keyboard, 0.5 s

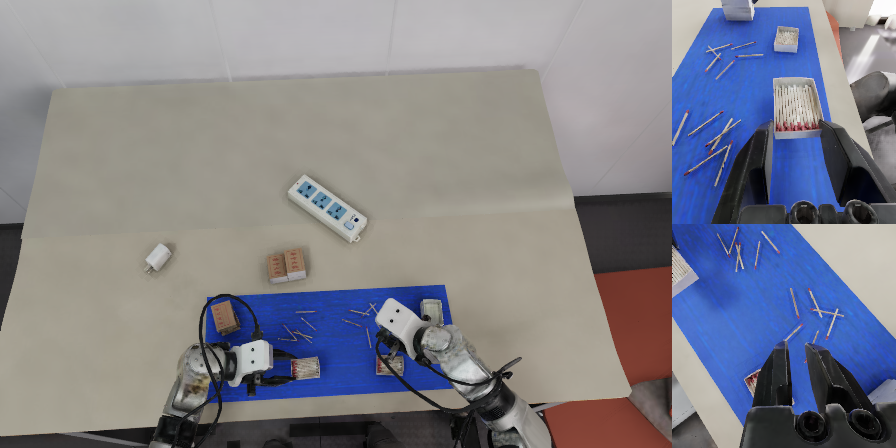R 94 943 238, -53 78 33, 53 0 85, 12. L -72 965 182, 88 48 5, 6 -1 -100, 31. Camera 1020, 1 90 44, 100 -1 0

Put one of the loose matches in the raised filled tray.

R> a18 f20 w19 k1 q5 l2 L> x1
